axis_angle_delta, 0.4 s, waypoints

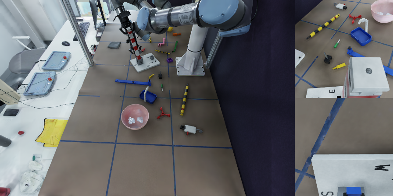R 518 -67 68, -25 43 -87, -86 -51 0, 21. L 547 -4 322, -38 49 -78, 86 49 -12, 34. Camera 360 1117 1016, 3 -58 -82, -100 -4 -2

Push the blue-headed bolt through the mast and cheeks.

right position: 0.0 0.0 0.0; gripper: 0.0
left position: 0.6 0.3 -0.2; rotation: -0.55 0.81 0.20 0.6; gripper: 3.5
